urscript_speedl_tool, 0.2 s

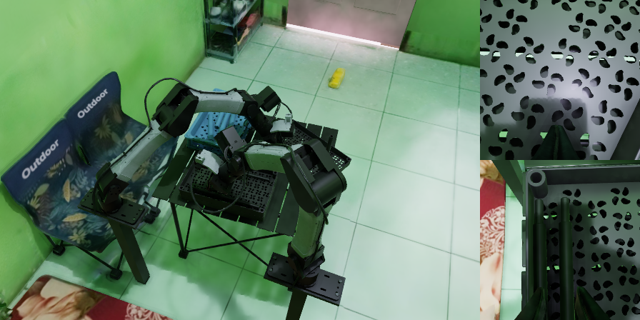R -86 943 724, -54 82 17, 33 2 94, 20. L 145 1011 945, 59 79 -16, -26 0 -96, 0. Camera 1034, 0 75 66, 100 0 0

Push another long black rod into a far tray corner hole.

speedl(in_tool([0.000, 0.000, 0.000, 0.00, 0.01, 0.01]), a=5) # right
rq_move(204) # right
speedl(in_tool([0.000, 0.000, 0.000, 0.00, 0.00, 0.00]), a=5) # left
rq_move(255) # left
